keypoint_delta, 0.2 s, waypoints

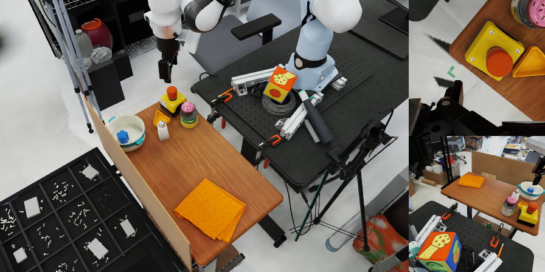R -115 761 829, -1 100 0, -18 0 -98, 89. Camera 939, 0 81 59, 100 0 0

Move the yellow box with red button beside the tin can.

R497501500503500504499500496
